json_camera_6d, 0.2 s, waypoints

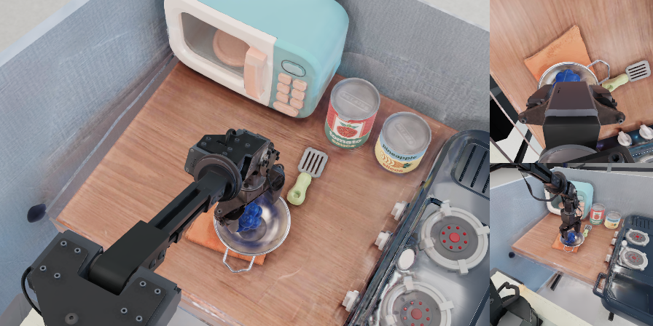R 7 55 857, 2 43 90, 79 -56 25, 56. Camera 846, 0 -45 -89
{"arm": {"position": [0.007, 0.055, 0.857], "rotation": [-0.614, -0.707, 0.351, 0.789, -0.563, 0.247], "gripper": 0.056}}

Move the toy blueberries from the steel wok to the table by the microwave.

{"arm": {"position": [0.004, 0.064, 0.873], "rotation": [-0.608, -0.709, 0.357, 0.794, -0.552, 0.256], "gripper": 0.056}}
